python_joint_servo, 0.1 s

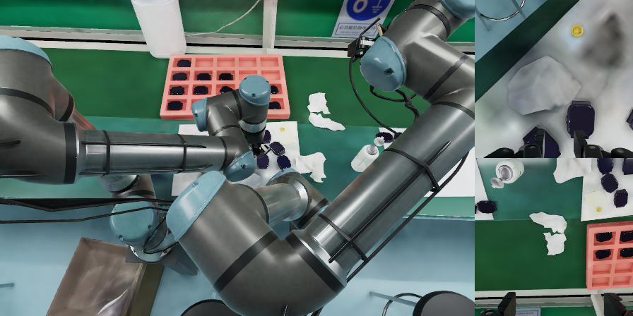R joints 44 -127 110 -95 -70 -40, 372 -323 427, 49 -1 -87, 4 100 1, 88. L joints 23 -97 129 -123 -90 -25, 270 -39 112, 0 0 -100, 66 75 0, 33. Camera -185 -14 930, 47 2 -88, 4 -100 0
right.servo_j([0.763, -2.220, 1.923, -1.652, -1.215, -0.701])
right.gripper.move(0.088)
left.servo_j([0.396, -1.689, 2.260, -2.144, -1.570, -0.443])
left.gripper.move(0.033)

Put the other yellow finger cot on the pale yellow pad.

left.servo_j([0.299, -1.964, 2.545, -2.154, -1.570, -0.790])
